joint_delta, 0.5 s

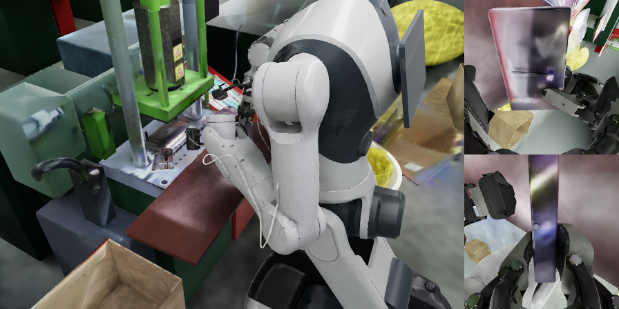R joints -6 -28 -15 -126 34 31 31, 268 -79 212, 1 56 -83, 20 -82 -54, 23. L joints 97 -77 -64 -124 15 42 -43, 293 -27 221, 36 -74 -57, 32 -47 82, 111. Camera -201 840 922, 38 -69 -62, -87 -48 1

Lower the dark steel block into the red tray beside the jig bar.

R500500501499500499500477 L534519463453506513472501
